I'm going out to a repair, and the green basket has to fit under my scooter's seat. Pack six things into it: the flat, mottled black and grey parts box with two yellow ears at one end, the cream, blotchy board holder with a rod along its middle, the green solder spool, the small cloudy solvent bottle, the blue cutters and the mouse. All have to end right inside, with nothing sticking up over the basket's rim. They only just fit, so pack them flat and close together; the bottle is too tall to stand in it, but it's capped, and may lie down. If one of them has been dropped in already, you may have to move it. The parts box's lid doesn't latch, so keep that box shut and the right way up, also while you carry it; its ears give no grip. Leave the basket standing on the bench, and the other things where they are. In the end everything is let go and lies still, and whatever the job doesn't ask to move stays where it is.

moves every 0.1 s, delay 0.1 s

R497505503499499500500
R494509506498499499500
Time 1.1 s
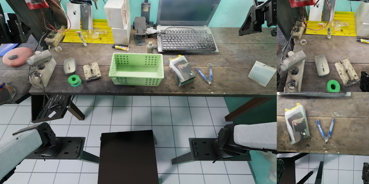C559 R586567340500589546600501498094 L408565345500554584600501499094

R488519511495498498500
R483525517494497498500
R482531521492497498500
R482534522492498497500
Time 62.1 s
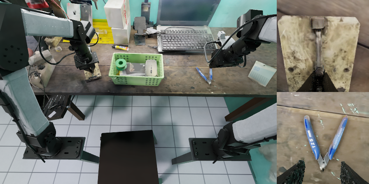C559 R587621357497595532600500509045 L439642366497600507593500536009

L500500500499500500492
L500500500499500500492
hold
hold
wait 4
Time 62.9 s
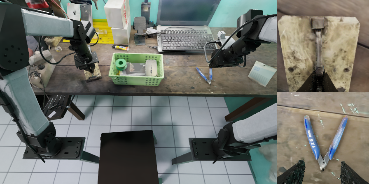C559 R587621357497595532600500509045 L439642366497600507593500536009

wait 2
L500493498
L500487497499500500492
L499473495498500501492
L499460493497501501492
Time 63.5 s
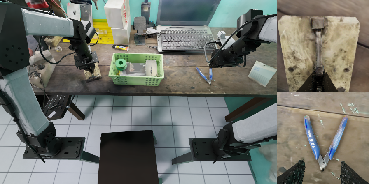C559 R587621357497595532600500509045 L438641366497600506593501536009

L502442496499504500492
L504430497501506499492
L508418497503509499492
L511411496504511499492
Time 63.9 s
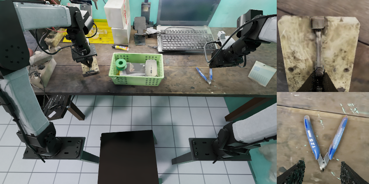C559 R587621357497595532600500509045 L438630368496600503594503533009

L510428492504509499492
L525439485503510499492
L542449477500513499492
L554461478501514499492
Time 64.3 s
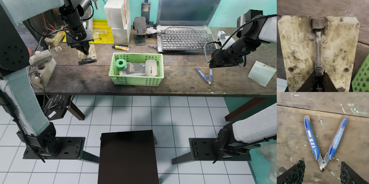C559 R587621357497595532600500509045 L441614370497600506596502527009

L555475483502512499492
L549494483499508500492
L531498487498503500492
L532497491500502499492
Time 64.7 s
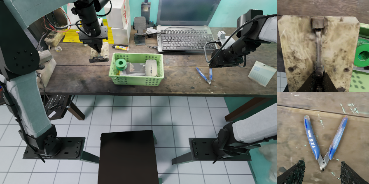C559 R587621357497595532600500509045 L458609366497600506599502511009

L536495492502502498492
L545495492503503498492
L538494492503503498492
L538495492503503498492
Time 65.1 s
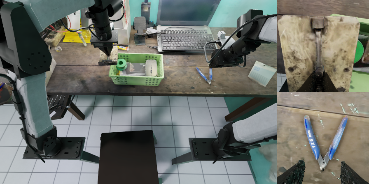C559 R587621357497595532600500509045 L468612365497600505600503507009

L538495494503502498492
L544495495504503497492
L536494493503502498492
L533494491502502498492
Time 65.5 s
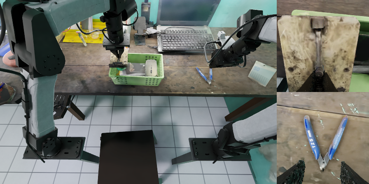C559 R587621357497595532600500509045 L479615364498600505600502502009

L528491493502501498492
L527491494503501498492
L525491491502502498492
L520491490
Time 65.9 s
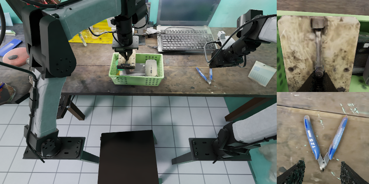C559 R587621357497595532600500509045 L487617364499600506600502498009

L517489492
L515489493
L515488492502500499492
L515489491
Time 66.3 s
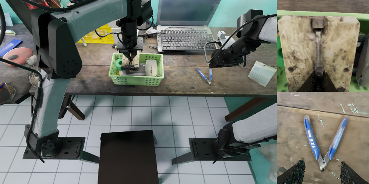C559 R587621357497595532600500509045 L491618364499600506600501497009

L515489490
L515489491501501499492
L512488492
L509488492
